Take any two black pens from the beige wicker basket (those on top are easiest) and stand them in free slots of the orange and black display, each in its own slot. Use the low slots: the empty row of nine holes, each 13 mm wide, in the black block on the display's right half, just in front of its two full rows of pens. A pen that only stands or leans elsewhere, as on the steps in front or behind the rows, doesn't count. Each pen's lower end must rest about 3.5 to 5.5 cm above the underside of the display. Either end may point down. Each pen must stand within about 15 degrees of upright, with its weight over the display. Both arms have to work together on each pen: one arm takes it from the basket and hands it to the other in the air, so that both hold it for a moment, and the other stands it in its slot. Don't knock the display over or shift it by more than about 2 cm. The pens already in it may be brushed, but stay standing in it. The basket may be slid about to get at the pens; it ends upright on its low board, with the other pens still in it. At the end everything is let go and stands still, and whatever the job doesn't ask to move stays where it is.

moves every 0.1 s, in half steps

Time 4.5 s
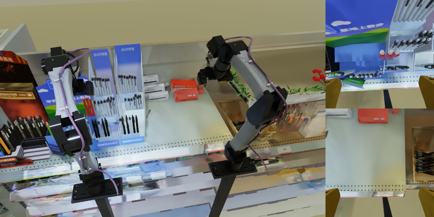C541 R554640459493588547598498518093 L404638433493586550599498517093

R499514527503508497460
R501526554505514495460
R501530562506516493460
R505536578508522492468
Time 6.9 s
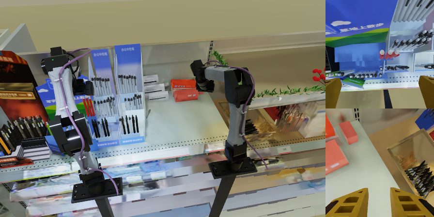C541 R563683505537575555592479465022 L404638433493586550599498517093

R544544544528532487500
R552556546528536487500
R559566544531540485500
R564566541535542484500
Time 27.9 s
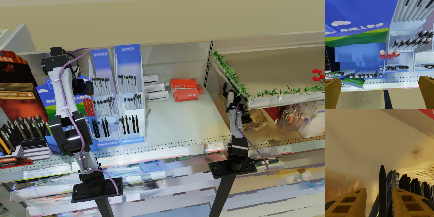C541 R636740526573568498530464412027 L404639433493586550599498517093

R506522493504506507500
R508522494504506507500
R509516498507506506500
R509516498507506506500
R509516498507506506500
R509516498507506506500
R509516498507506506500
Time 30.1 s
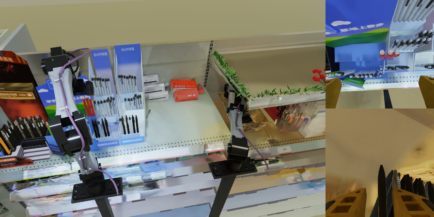C541 R637743525570571497529467410027 L404639433493586550599498517093

R498514500501500513500
R500514498503500513500
R505500505506500510500
R502500500502500507500
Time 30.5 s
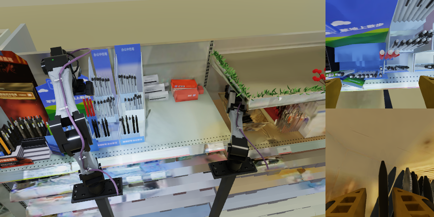C541 R637746525567574496530468410027 L404639433493586550599498517093

R501494504
R500494502
R501494504
R501494504
R501494504
R501494504
R501494504
R501494504
R501494504
R501494504
R501494504
R501494504
R501494504
R501494504
R501494504
R501484504498496493495
R500470506494494482495
R500472506496494483492
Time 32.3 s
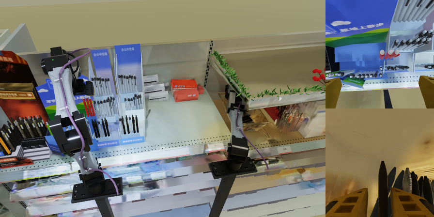C541 R637745524568573496530468410022 L404639433493586550599498517093

R503472505496496484492
R503474505497496487493
R501470511499496489500
R501470511499496489500
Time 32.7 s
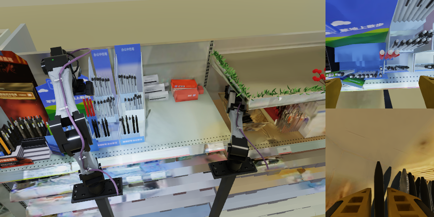C541 R638745524569572496529467410014 L404639433493586550599498517093

R501470511501496490500
R499478504496496491500
R498482501494496490495
R499478506497496489495
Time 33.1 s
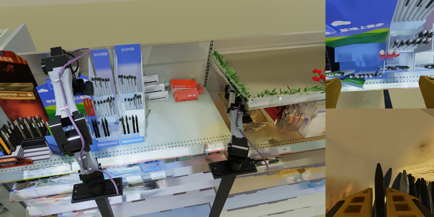C541 R638745524569572496529467410012 L404639433493586550599498517093

R499478506497496489495
R499478506496496491495
R499478506496496491495
R499480504496496491495
